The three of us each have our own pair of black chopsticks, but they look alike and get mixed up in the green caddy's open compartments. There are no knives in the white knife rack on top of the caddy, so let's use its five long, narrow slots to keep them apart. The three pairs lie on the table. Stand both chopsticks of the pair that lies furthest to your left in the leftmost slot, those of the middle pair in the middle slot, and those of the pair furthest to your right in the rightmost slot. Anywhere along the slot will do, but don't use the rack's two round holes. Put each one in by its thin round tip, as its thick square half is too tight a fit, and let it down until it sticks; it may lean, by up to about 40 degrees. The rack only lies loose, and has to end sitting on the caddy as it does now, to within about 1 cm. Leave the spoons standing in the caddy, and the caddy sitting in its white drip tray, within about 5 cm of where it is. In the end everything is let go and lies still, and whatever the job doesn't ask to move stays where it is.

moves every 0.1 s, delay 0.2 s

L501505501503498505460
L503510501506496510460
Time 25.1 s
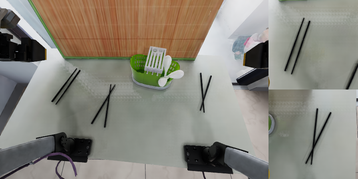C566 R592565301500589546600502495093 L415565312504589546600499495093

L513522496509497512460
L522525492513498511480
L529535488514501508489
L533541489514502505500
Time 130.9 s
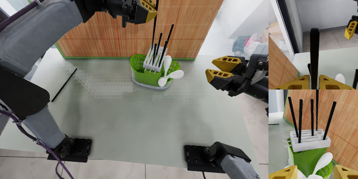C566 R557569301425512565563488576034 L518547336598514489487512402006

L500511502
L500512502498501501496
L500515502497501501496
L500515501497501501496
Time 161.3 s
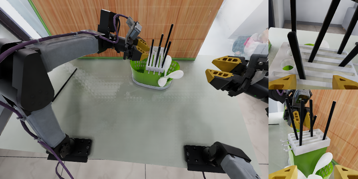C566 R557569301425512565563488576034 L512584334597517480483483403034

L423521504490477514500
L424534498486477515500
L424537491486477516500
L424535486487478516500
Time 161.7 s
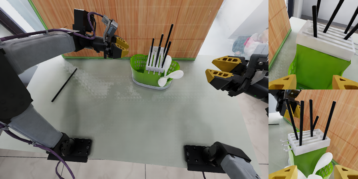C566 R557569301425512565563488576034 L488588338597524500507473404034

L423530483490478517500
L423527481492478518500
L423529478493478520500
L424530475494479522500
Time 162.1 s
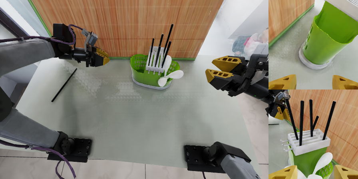C566 R557569301425512565563488576034 L463599336590538519534463414034

L424531473494480523500
L424532471495480524500
L424531468495481526500
L425531466494482527500
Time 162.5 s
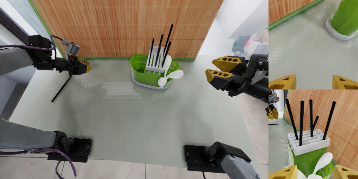C566 R557569301425512565563488576034 L438608331575555536559466427034

L424528468495483530500
L422527468496483531500
L422524470496484532500
L422520473498484533500
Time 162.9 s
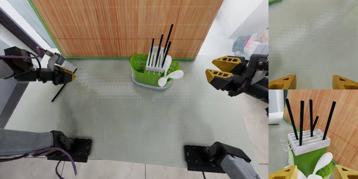C566 R557569301425512565563488576034 L414617324551573546580480443034

L432518476497487531500
L439517476497488528500
L455519481497492522500
L467521485498494518500
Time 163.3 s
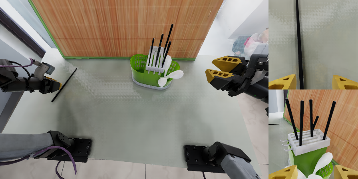C566 R557569301425512565563488576034 L394624316525585547590498457034

L486518491500496509500
L498514494500497502500
L499508496
L498506497
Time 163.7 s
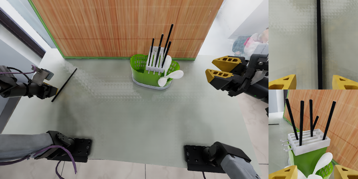C566 R557569301425512565563488576034 L389629313516587546591505460034

L498505497
L499505496
L499504496
L499504496
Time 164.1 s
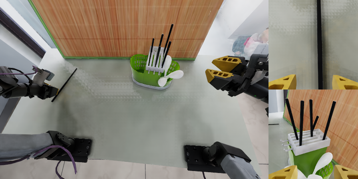C566 R557569301425512565563488576034 L389629313516587546591505460034

L499504496
L499504496
L499504495
L499503496
L498501498
L497499500
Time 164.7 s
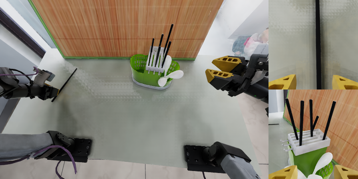C566 R557569301425512565563488576034 L389631312516587546592504460034

L498499499
L498499499
L498499499
L498499499
L498499499
L498499499
L498499499
L499499499
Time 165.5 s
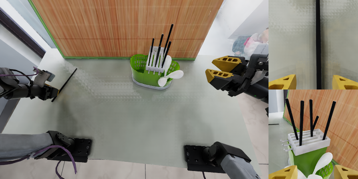C566 R557569301425512565563488576034 L389631312516587546592504461034

hold
L499498499
L498498500
L498498500
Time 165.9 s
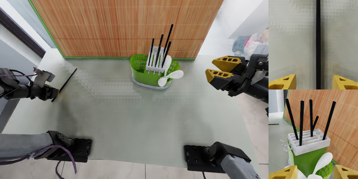C566 R557569301425512565563488576034 L389631312516587546592504462034

L499498500
L499500499
L499503498499500500500
L499505498
L498506498498500499500
L500508498497500499500
L501511497496500498500
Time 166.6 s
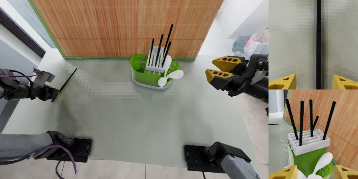C566 R557569301425512565563488576034 L388631312515587546592504462035

L501511497496500498500
L501511497496500498500
L502511497496500498500
L502511497496500498500
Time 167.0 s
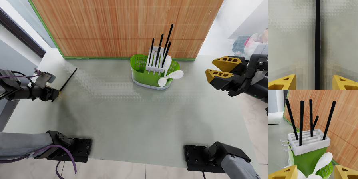C566 R557569301425512565563488576034 L389634311517588544593501462035

L502511497496500498500
L502512496496500498500
L502512496496501498500
L502512496496501498500
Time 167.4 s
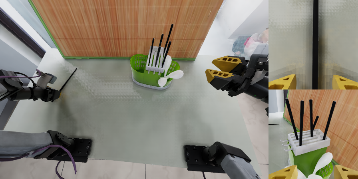C566 R557569301425512565563488576034 L389636310519589542593498463035

L503512495496501497500
L500500500500500500500
hold
L500500500
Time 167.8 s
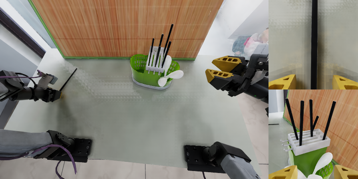C566 R557569301425512565563488576034 L389637310520589542593497463035

L500499499
L501498499
L501498499
L501500498499500500466
L502502498498500499466
L502502498498500499486
L502502498
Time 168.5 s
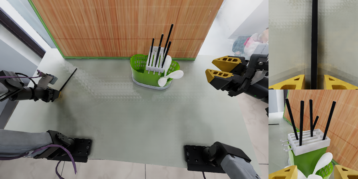C566 R557569301425512565563488576034 L389637310520589542593497463006

L502502498
L502502498
L501500498499501500496
L500497499500501501496
L502489498499500499496
L505480495498500498496
L516462498498499492496
L524444504500498487496
L542434507498497480496
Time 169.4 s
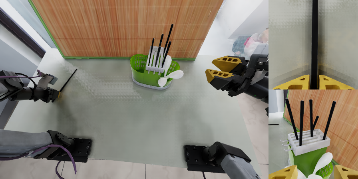C566 R557569301425512565563488576034 L391635309522589539593493464006

L562433505495497472496
L578436498489496466496
L582437492485493463496
L580434491481489464496
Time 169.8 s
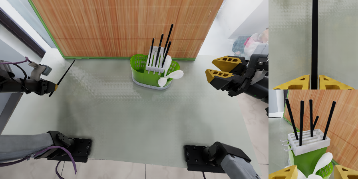C566 R557569301425512565563488576034 L402617313535585539592477467006

L577431491479487465496
L574428493476484467496
L572427493472482469496
L570427493469480471496
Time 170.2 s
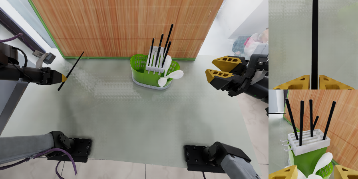C566 R557569301425512565563488576034 L423601314556578529583447481006

L568429493466479473496
L563435493463477475496
L560440494461477477496
L556447495459476478496
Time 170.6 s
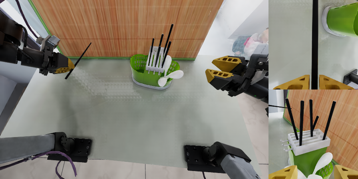C566 R557569301425512565563488576034 L443581315568570521570429510006

L554451496458477480496
L552453497458477482496
L551453499458478483496
L555450502460480482496
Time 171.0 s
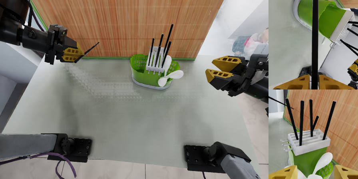C566 R557569301425512565563488576034 L460567316576564513551429548006

L559446504462482481496
L563441501466487480496
L566437498471491479496
L564437493477497479496
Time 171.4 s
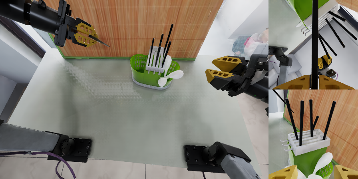C566 R557569301425512565563488576034 L477553318583556506531445578006

L562439489481502480496
L557455489483506483496
L553469490485509486496
L542490495487508492496
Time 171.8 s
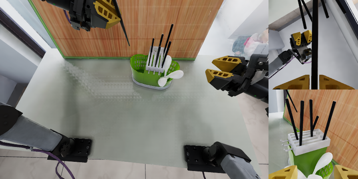C566 R557569301425512565563488576034 L497538316591542498521458588006

L532502501490507495496
L519508504495504499496
L511509504499502501496
L506501500
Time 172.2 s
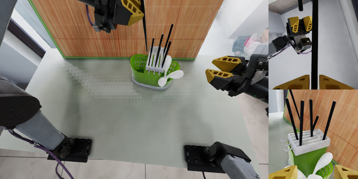C566 R557569301425512565563488576034 L507541316591539488525471593006

L504497497503501500496
L504496497503501499496
L504496497504501499496
L504496497503501499496
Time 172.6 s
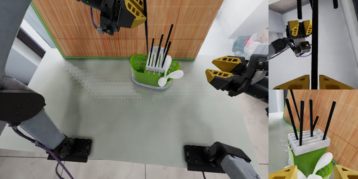C566 R557569301425512565563488576034 L508542317591540487525473593006

L504496497503501499496
L503496497503501499496
L503496497504501499496
L503496497504501499496
L503496497504501499496
L503495497504501499496
L503495497504501499496
L503495497504501499496
L502495498504501499496
L502495498504501499496
L502494498504501499496
L502494498503501499496
L502494498503501499496
L502494498503501499496
L502495498503501499496
L502495498503501499496
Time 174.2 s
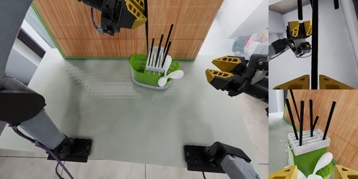C566 R557569301425512565563488576034 L508542317591540487525473593006

L502496498503501499496
L502497499
L502497499
L502497499
L504500500502501500496
L506503500501502500496
L507505501
L506506502
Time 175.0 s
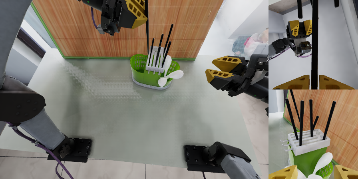C566 R557569301425512565563488576034 L509542316591540487526472593006

L506507503500501500496
L506509505499501501496
L507512506
L507512506
L506508503
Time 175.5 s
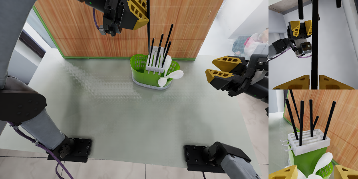C566 R557569301425512565563488576034 L510544317590540486526473593006

L505505502
L504505503
L503503503
L503503503
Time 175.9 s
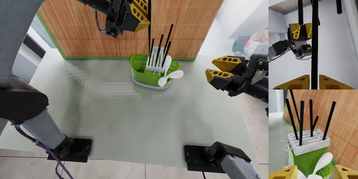C566 R557569301425512565563488576034 L510545317590540485527474593006

L503503503
L503503503
L503503503
L503504503
L503503503
L503504503
L503504502
L503504502
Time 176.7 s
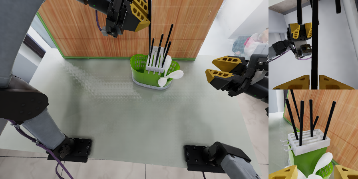C566 R557569301425512565563488576034 L511545317590540485527474593006

L502504502
L502504502
L502504502
L502504502
L502504502
L502504502
L502504502
L502504502
L502504502
L502504501
L501503501
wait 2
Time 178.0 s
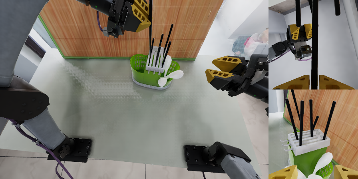C566 R557569301425512565563488576034 L511546317590541485527474593006

hold
L500502501499501500496
L501505502498501501496
L501507503
L501506502498501501496
L499502499
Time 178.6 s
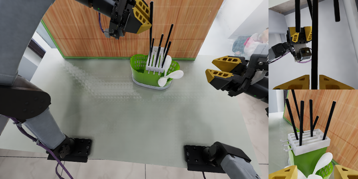C566 R557569301425512565563488576034 L512549319590541484527476593006

L499502499499500501496
L499502499
L500504500498501501496
L500507501497501501496
L500507501497501501496
L499502498
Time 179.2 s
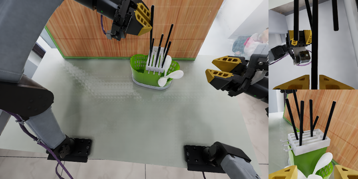C566 R557569301425512565563488576034 L513551320589542483528478594006

L498498496
L497497496
L497497496
L497497496
L497497496
L497497496
L497497496
L498497496
L498497496
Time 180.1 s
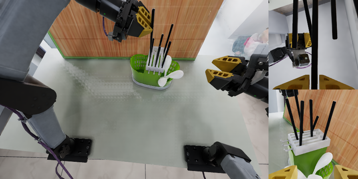C566 R557569301425512565563488576034 L513553321589543483528479594006

L498497497
L498497497
L498496497
L498496497
L498496497
L498496497
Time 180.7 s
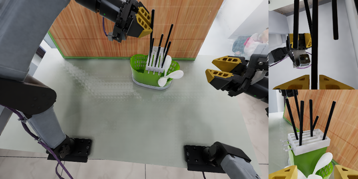C566 R557569301425512565563488576034 L513553320589543482528479594006

L498496497
L498496497
L498496497
L498496497
L498496497
L498496497
L498496497
L498496497
L499496497
L499498498
L499501499498500500496
L499503499
L500505500497500501496
L500507501496500501496
L500507501496500501496
L501510501496500502496
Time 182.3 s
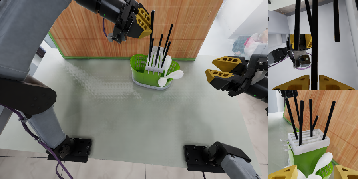C566 R557569301425512565563488576034 L513554320588543482529480594006

L501512502495500502496
L501513502495500502496
L501514502495500502496
L501514501494500503496
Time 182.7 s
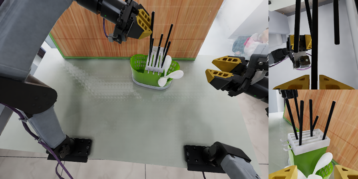C566 R557569301425512565563488576034 L513555321588543482529482594006

L501514502495500502496
L501514502495500502496
L501513501495500502496
L501513501495500502496
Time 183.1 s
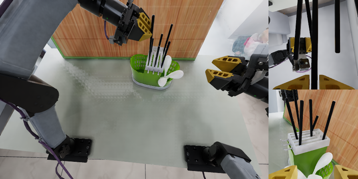C566 R557569301425512565563488576034 L513558321587544480529485594006

L501514501495500502496
L501516501494500503496
L502516502495500503496
L502515502495500502496
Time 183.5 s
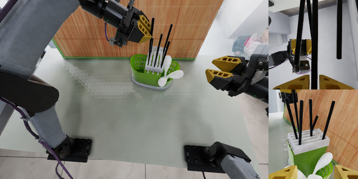C566 R557569301425512565563488576034 L513560321587545479529487595006

L501514501495500502496
L501514500495500502496
L502513501495500502496
L502514502495500502496
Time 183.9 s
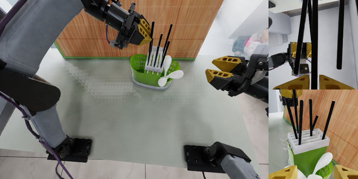C566 R557569301425512565563488576034 L514562321586546478529490595006

L502514502495500502496
L502514502495500502496
L502514501495500502496
L502515501495500502496
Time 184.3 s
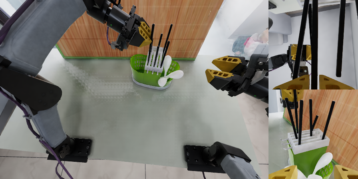C566 R557569301425512565563488576034 L514564322586546477529492595006

L502515501495500502496
L502513501496500502496
L502510501497500501496
L502508501497500501496
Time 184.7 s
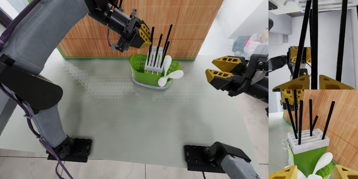C566 R557569301425512565563488576034 L514567322585547476530495595006

L501507500497500501496
L501506500
L502506500
L501506500
